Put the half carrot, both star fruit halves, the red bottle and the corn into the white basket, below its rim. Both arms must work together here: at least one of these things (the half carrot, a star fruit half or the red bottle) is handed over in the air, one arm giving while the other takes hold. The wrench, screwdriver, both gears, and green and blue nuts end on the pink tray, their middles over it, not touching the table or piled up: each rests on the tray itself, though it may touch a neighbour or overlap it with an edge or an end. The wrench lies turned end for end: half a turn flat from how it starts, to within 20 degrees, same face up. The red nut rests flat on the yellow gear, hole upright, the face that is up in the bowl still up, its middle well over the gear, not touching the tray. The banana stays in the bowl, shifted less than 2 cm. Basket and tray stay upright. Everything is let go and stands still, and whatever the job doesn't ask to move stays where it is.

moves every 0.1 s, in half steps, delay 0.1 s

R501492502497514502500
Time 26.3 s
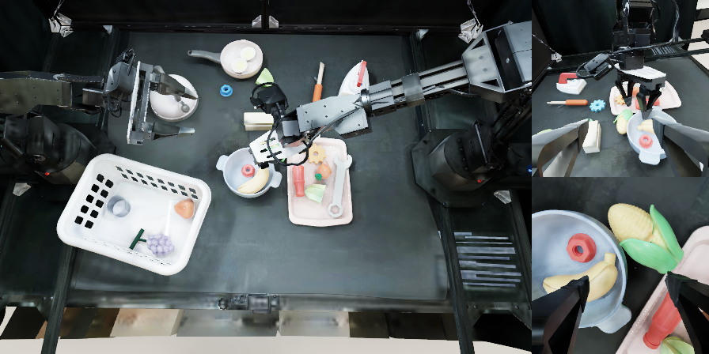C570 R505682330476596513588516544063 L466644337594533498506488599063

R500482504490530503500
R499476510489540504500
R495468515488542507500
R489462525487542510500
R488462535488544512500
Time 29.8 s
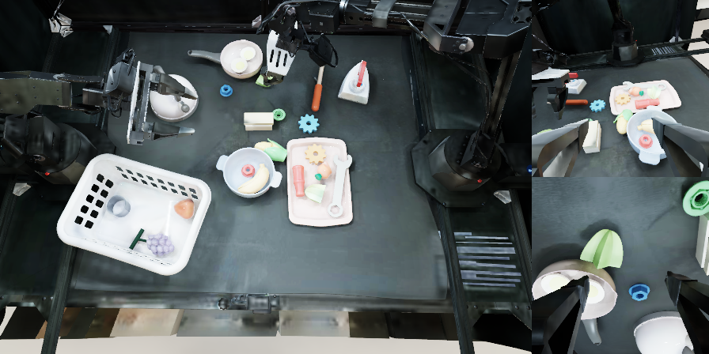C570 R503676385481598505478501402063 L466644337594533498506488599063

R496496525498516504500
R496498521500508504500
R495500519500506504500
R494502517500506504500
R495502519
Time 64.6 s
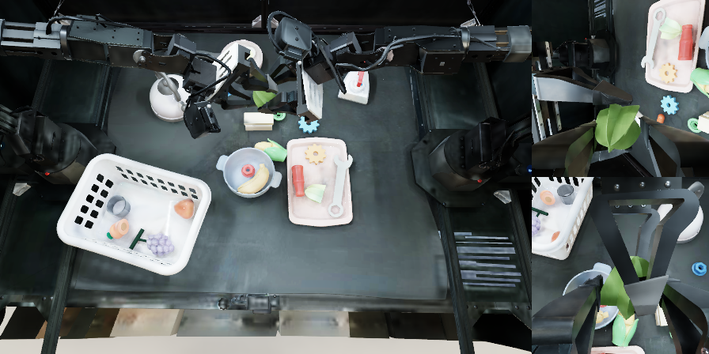C570 R497633338419558501502501600040 L502633340581558499558419500037

L501496495502502499464
L501498495502502499464
L501498495
L500498493
L500498493
L501496495
L501496495
L501498495
L500498493
L501498495
L501496495
L501498495
L501498495
L501498495
L501498495
L501498495
L501496495
L501498495
L501498495
L501498495
L501498495
L501498495
L501498495
R502500499500500500524 L501498495
R501500502500500500524 L501498495
R500500500500500500520 L501498495
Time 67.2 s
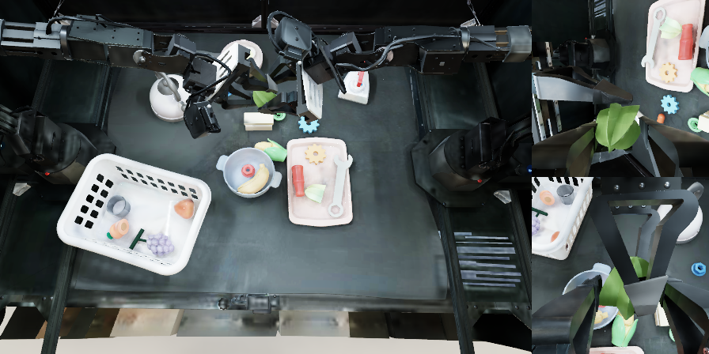C570 R497633338419558501502500600050 L502633340581558499558419499036

hold
L498502504
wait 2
R527480498 L472482503
R553462499 L444464503
R574458500 L441450502501502506490
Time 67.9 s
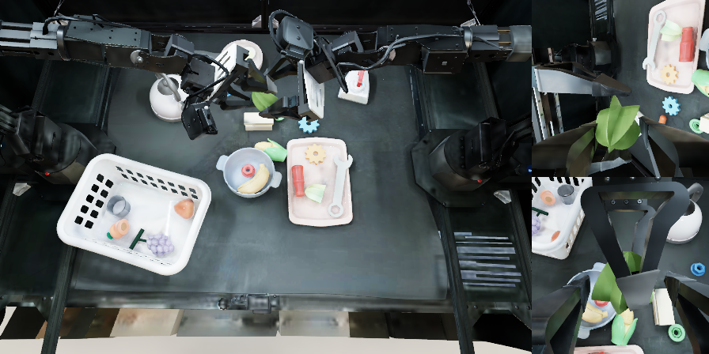C570 R498630338418558501501500600062 L501631339582558498557418498036

R583470507 L451454508502502515490
R567486512499502494500 L469466511502500515490
R563510516491508480500 L465490495504504523490
R566530522482514469500 L455514478507510531490
R562536526481516467500 L446532464507510531490
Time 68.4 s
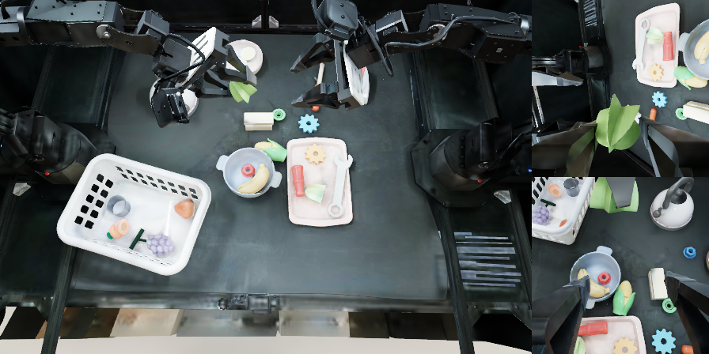C570 R513624339421562501503503600062 L491625338574567497567426493036

R554532529486514471500 L446542455505510525490
R547528525488514475500 L443552455504510523490
R532518518491510484500 L457546470504506519490
R532520518491512484500 L457548470503508521490
R539526519490514478500 L450554467504510526490
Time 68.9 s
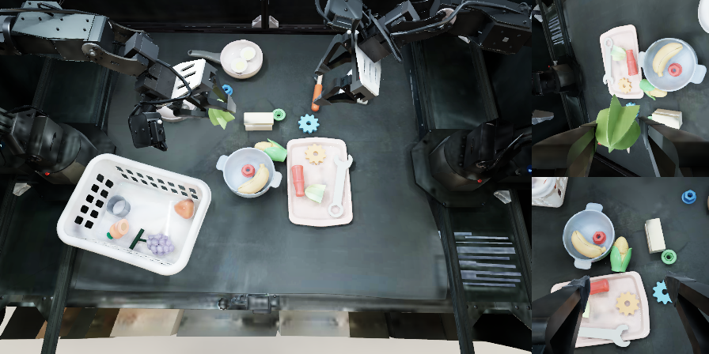C570 R523630343434575500513511599062 L482631329562578494577438484036

R546530524488516475500 L442562460504512530490
R547530525488516475500 L440566457504512530490
R548528527489516474500 L438566458504514530490
R547530525489516474500 L439564459502514531490
R549532524489516474500 L439564459502514531490
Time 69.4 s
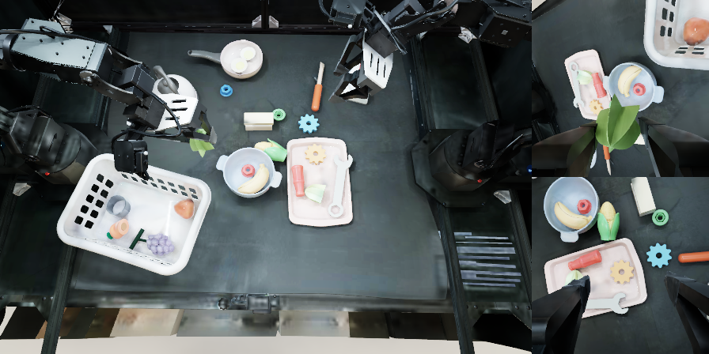C570 R533636347448586500525515596062 L471642320545589491585454474036

R549534524491518473500 L438566458502514531490
R549534524491518473500 L438568458502514531490
R548536523491518473500 L436568459500514532490
R551536523491518473500 L436570459500514532490
R551536523491518473500 L437570460500514532490
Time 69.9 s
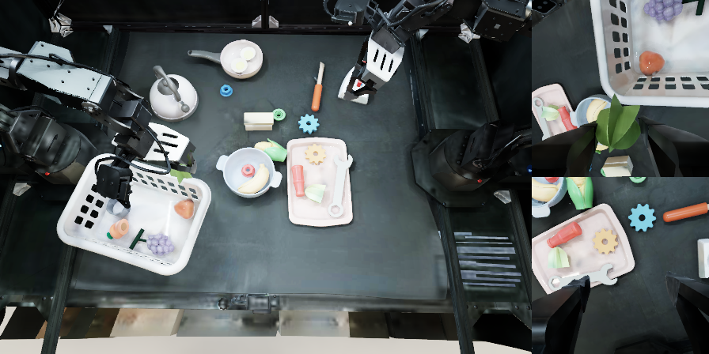C570 R543641351464593500539515591062 L460653311526596488589471464036

R553538522493520472500 L436568459500516532490
R554540521493520472500 L434568458499516533490
R556542520493518469500 L435566460498518532490
R562544522493520469500 L436568461498518532490
R563548521493520469500 L437572463498516532490
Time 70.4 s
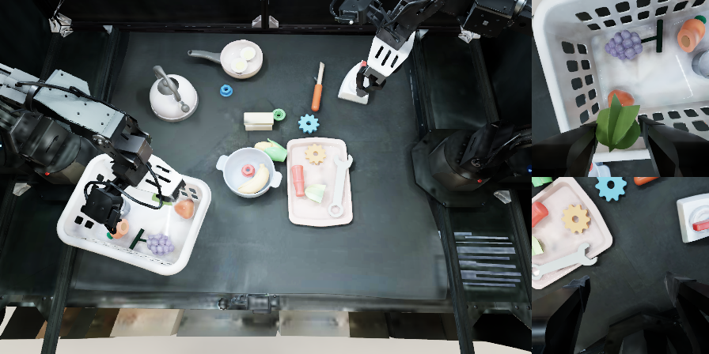C570 R553647356481598501553509584062 L449665301505599484588488454036

R562546519494520471500 L442568469498516532490
R560544518495516475500 L454570481499510522490
R556544516496514477500 L467572491501504513490
R545536513497510483500 L475560496501502506490
R531526505496506489500 L479552500501502506490
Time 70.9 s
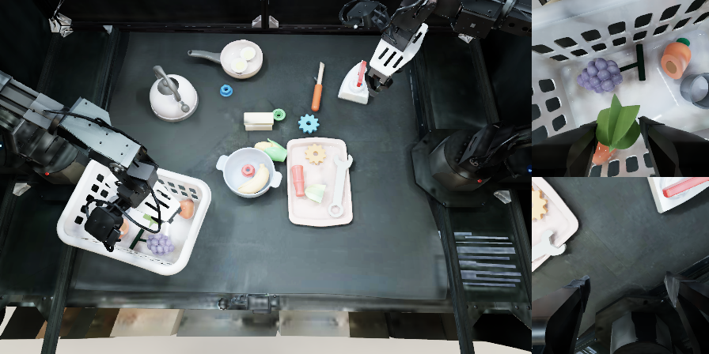C570 R563653361497600501563501577062 L441678295491598483585498447036

R519518501496504493500 L481546504501502506490
R515514498496502493500 L482544506501500506490
R512512497496502493500 L482538506
R512512497497502495500 L482532506
R511512498497502495500 L483524507501502506490
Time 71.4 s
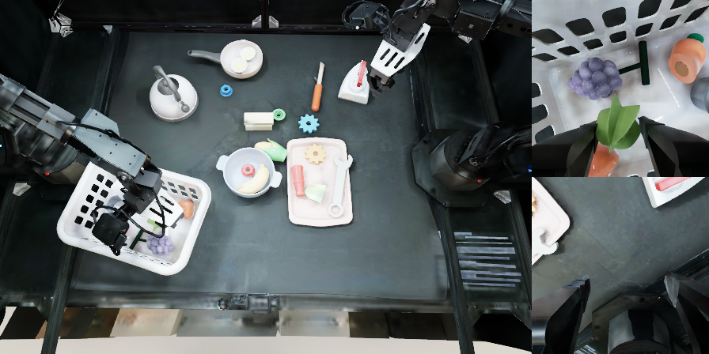C570 R565655361499600500564501576062 L441685295491598482585498447036

R511512498497502495500 L482522506501502506490
R511512498497502495500 L483524507
R511512498497502495500 L482528508503500505490
R511512498497502495500 L482528508503502505490
R511512498497502495500 L482520506501502506490
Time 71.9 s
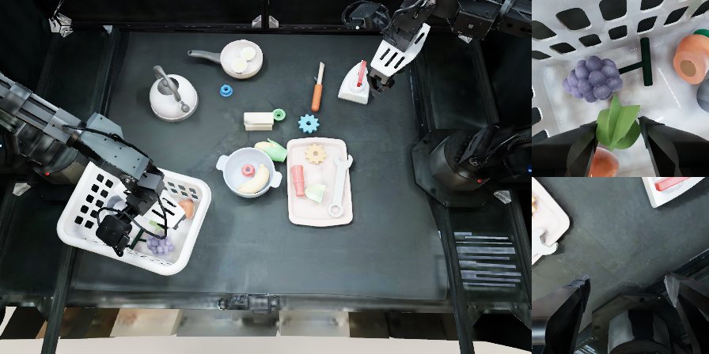C570 R565655362499600501564500576062 L441688295492598482585498447036

R511512498497502495500 L481516507501502506490
R510510497 L482512508501500506490
R508506498 L482510508
R504502500 L482510508503500505490
L483510507503502505490
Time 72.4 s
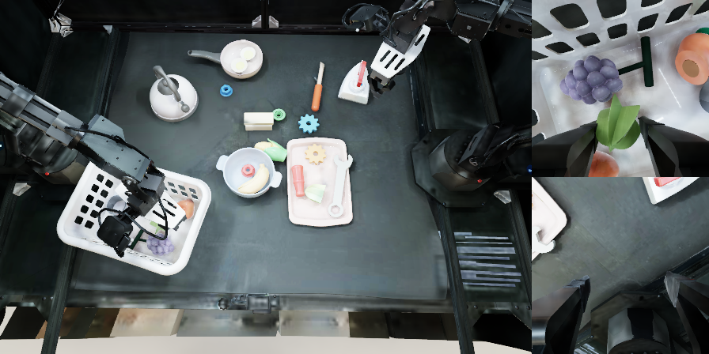C570 R566656361500600500565500576062 L441690294491598482585498447036

L482510508503502505490
L482510508501502506490
L482510508501500506490
L482510508501500506490
L482510508503500505490
L482510508503500505490
L484508509503500505490
L483508507503500505490
L483508507501500506490
L483508507501500506490
L482510508501500506490
L482510508503500505490
L483508507503500505490
L482508508501500506490
L483508507501500506490
L483508507503500505490
L483508507503500505490
L483508507503502505490
L483508507501502506490
L476512510501500506490
L471516514501500506490
L473514513
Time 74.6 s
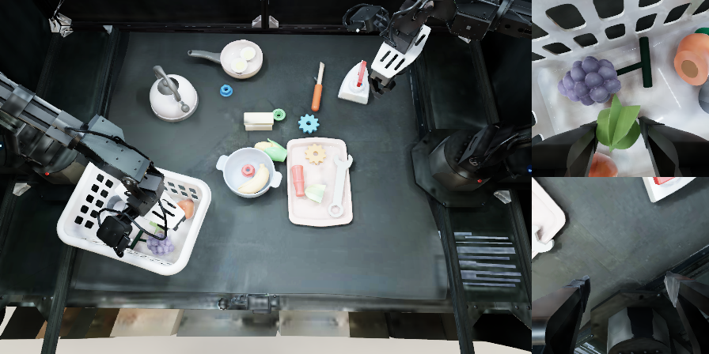C570 R566656361501600499565500576062 L440690295491598482585498447036

L478508510
L483506507502500503514
L483506507502500503512
L484506509502500503510
L484506509
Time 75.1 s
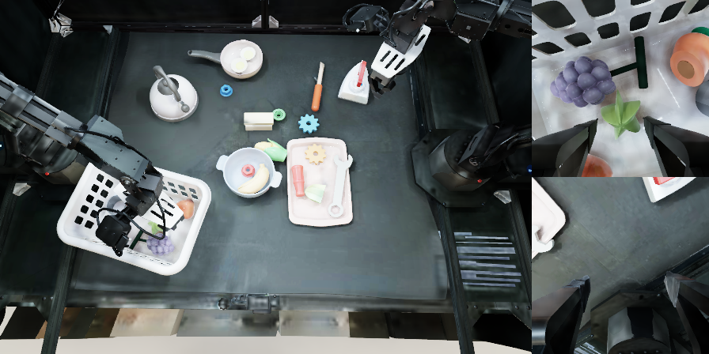C570 R566656361501600499565500576062 L440691295491598482585498447046

L482506508
L482506508
L489470504
L495434503
L497404502502498503500
L495394503502492503500
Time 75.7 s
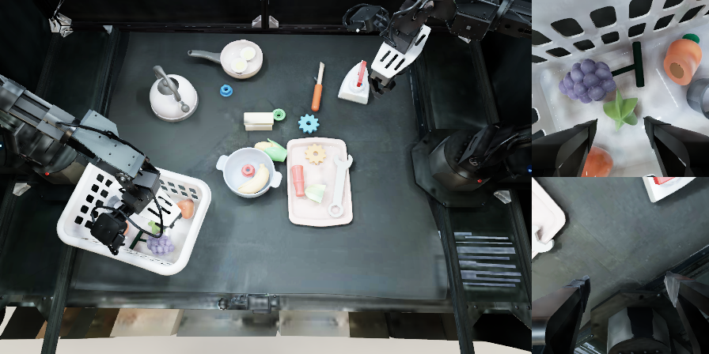C570 R566656361501600499565500576062 L440684295490598483585499447046

L495388503504478502500
L494386506506466503500
L504400507508460502500
L516414507507460500500
L540438513505458501516
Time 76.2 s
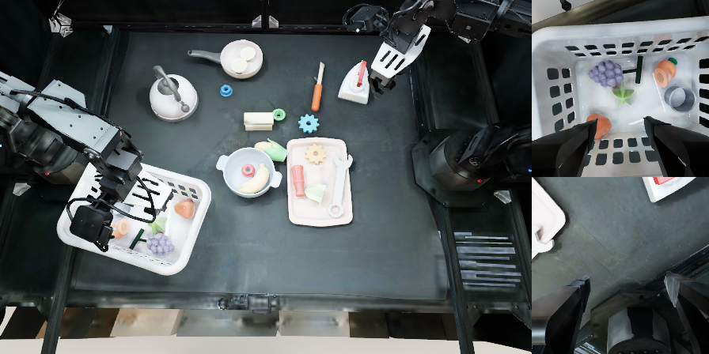C570 R566656361501600499565500576062 L441660295493598484595501468046

L560456518505458501516
L545478518504470502509
L552496521504474502500
L563504521503472501500
L571508523503470501500
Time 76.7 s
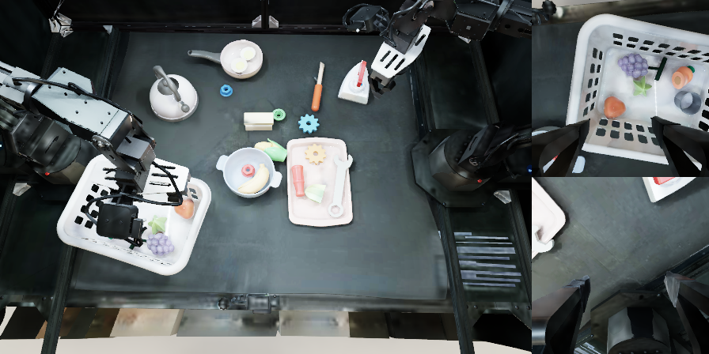C570 R566656361501600499565500576062 L451653296497599485600502492062

L577508524503468501500
L580508525503468501500
L574508524503468501500
L575508525502468499500
L578508526502468499500
